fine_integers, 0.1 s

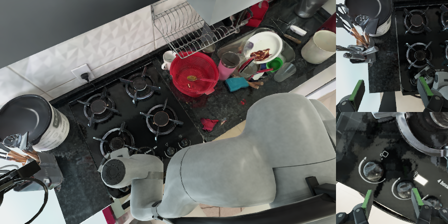R 245 140 46, 3 0 -100, 59 -80 1, 65. L 346 336 430, 44 -1 -90, -2 -100 0, 85. Camera 139 24 904, 30 -18 -93, -52 -86 0
24486,13998,4569,29797,9823,411,6534,34555,33575,43024,30545,-290,7172,8509

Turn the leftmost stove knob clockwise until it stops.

24545,17604,4465,25440,18384,135,6502,34552,33575,43022,30546,-290,7170,8504
